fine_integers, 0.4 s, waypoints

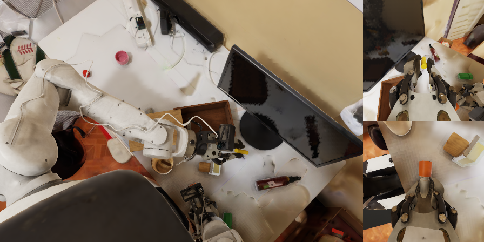R 248 -31 24, 14 57 -81, 97 -24 0, 24. L 423 8 205, 70 -64 -30, -68 -73 -5, 13. Camera 200 -2 1041, 17 22 -96, 79 -61 0
24791,-3121,2401,-21039,-16491,-6793,2385,42305,759,20475,20804,-8661,15547,1276

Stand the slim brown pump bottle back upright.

24614,-3119,1492,-21013,-16511,-6739,0,42304,769,20461,20802,-8660,15539,0
